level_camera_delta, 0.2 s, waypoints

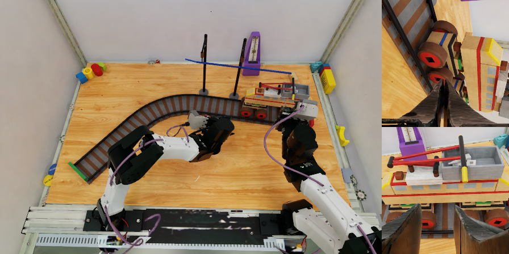R 307 725 500, 17 -1 98, 98 8 -17, 30. L 120 848 547, 18 35 92, 24 -92 31, 0. Camera 953, -2 86 51, 100 2 0

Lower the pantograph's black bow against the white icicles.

done
